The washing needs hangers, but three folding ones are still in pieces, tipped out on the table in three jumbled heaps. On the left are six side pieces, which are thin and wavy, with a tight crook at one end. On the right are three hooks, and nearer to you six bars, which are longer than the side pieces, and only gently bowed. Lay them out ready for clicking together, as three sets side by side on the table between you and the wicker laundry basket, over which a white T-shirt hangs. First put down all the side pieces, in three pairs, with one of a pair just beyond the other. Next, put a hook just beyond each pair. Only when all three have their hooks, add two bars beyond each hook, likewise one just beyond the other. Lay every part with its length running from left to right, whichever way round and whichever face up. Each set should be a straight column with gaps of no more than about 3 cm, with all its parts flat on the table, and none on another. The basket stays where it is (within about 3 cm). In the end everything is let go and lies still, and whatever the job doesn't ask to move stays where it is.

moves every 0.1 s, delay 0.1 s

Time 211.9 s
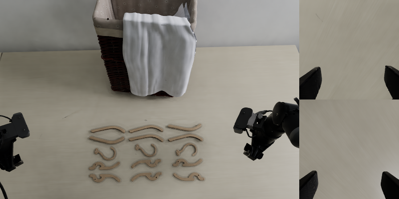C561 R584685310499600502559499581079 L392685302497600503556504417079

hold
hold
hold
hold
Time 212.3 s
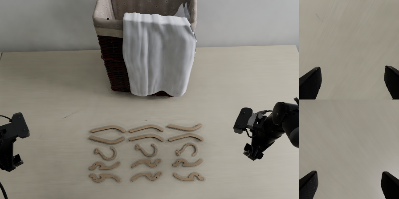C561 R584685310499600502559499581079 L392685302497600503556504417079

done
